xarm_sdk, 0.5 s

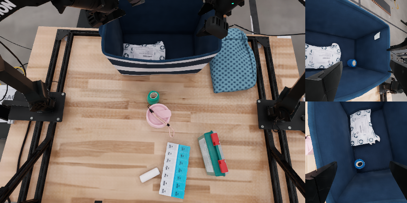R 206 -108 299, 3 46 -89, 99 -11 -2, 79. L 188 99 373, 49 -55 -68, 0 -78 63, 68. Camera -226 27 797, 32 1 -95, 4 -100 0
right.set_servo_cartesian([205.8, -108.4, 298.6, -178.7, -27.6, 83.1])
right.set_gripper_position(838)
left.set_servo_cartesian([187.9, 98.9, 373.4, 137.3, -22.8, 19.4])
left.set_gripper_position(722)

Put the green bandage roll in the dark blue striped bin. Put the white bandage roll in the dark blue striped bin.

right.set_servo_cartesian([178.7, -113.9, 327.2, -177.9, -26.5, 77.6])
right.set_gripper_position(847)
left.set_servo_cartesian([164.5, 90.3, 396.2, 137.9, -22.5, 19.1])
left.set_gripper_position(731)
